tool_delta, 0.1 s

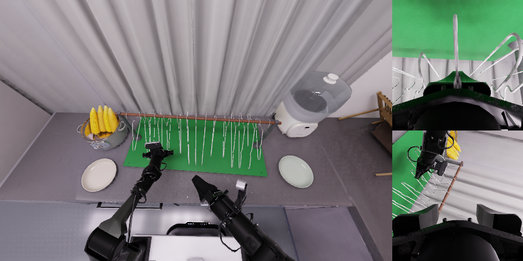R 12 447 87, -64 24 73, -33 -94 1, 60. L -216 723 342, -10 54 84, -99 -1 -11, 2. Camera 865, 0 85 53, 100 0 0

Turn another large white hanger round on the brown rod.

R500500500500500500501 L495497493503497500498
